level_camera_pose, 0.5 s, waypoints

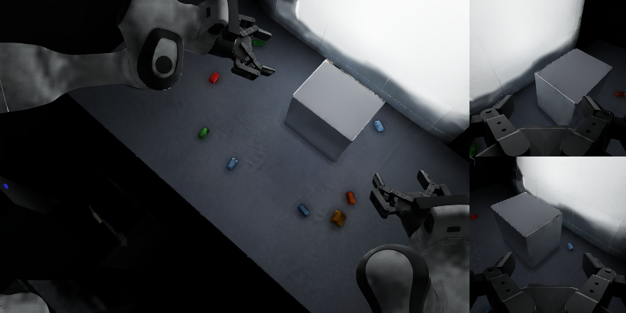R 340 750 202, -5 53 84, 100 0 6, 85. L 77 735 487, 85 53 5, 6 -1 -100, 85. Camera 998, 0 95 31, 100 0 0
R585688300495553584600500506085 L519684372585553505506499400085

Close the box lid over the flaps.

R585688300494553585600500507085 L519683372585553505506500400085
